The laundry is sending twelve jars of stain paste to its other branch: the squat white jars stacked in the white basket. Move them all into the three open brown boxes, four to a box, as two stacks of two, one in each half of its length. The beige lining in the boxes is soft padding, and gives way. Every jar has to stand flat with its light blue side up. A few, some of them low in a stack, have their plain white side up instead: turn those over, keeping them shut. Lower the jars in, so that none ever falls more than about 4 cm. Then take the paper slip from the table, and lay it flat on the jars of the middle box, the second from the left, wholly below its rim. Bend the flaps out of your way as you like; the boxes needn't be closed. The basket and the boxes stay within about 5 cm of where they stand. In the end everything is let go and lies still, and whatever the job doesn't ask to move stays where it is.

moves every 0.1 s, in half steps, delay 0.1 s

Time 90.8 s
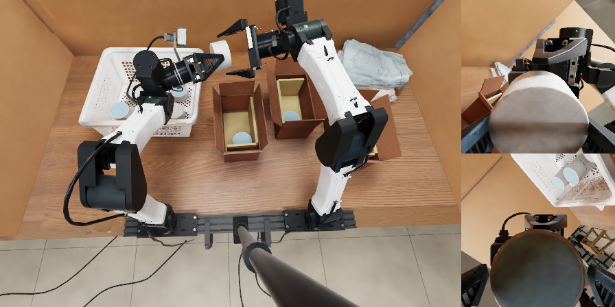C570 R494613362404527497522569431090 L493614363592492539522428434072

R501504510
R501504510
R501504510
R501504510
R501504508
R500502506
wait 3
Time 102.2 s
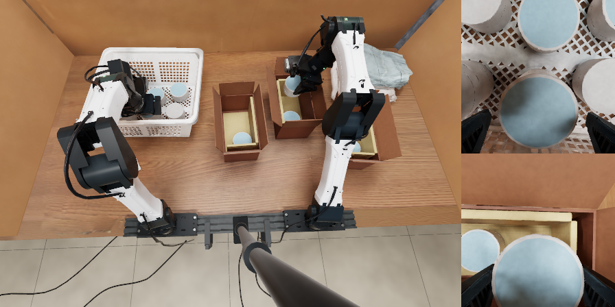C570 R557665379461592503494494600072 L420676356497596528600500508090

R491570489486502499490 L496508504
R491562485486502499490 L496508504
R489554487490500499490 L496506506
R489552487492500499490 L496506504
R489542487492500501490 L496506506
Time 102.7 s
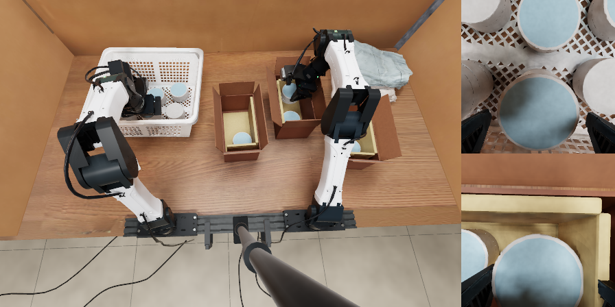C570 R557677379462592500494498600072 L420677356498596528600500508090

R489534485492502501490 L496506504
R489530489494502500490 L496506506
R489530487492502501490 L496506506
R489526487494500500490 L496506506
R491524489494500500490 L496506506
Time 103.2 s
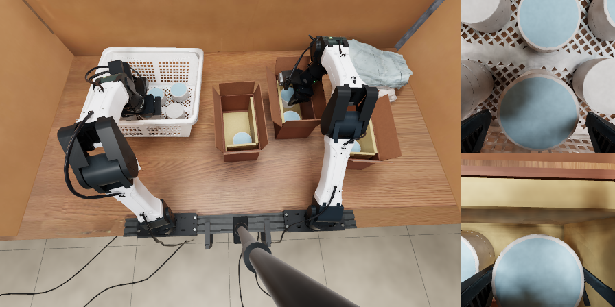C570 R556682379462593499494499600072 L420677356498596528600500508090

R491526487494500500490 L496506506
R489526489494502500490 L496504504
R491524487492502501490 L496502502
R491516487492502501490
R491514487494500500490
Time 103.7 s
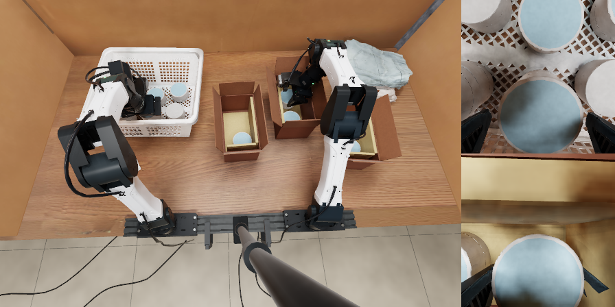C570 R556684379462593499494499600072 L419678357497596528600500508090

R491514487494500500490
R491514487494500500490
R491512489494500500490
R491512489
R493510490
